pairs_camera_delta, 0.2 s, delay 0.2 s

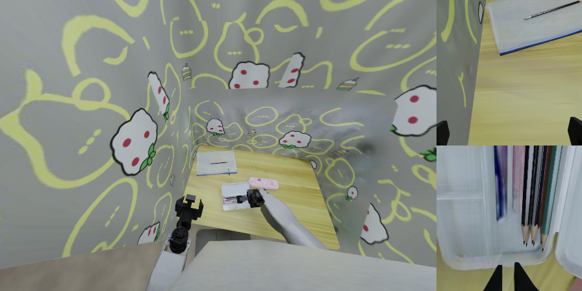R 216 358 811, -1 48 88, -9 -87 48, 9. L -144 296 668, 3 -31 95, 97 23 4, 89. Base. Camera 910, 1 -58 -82

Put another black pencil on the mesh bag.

R: position x=-3 y=+0 z=+0 rotation rx=+0.0 ry=-0.3 rz=+0.1 grip=-1 | L: rotation rx=+0.1 ry=+0.0 rz=-0.1 grip=-1 | base forward=+0 left=+0 turn_left=+0.0
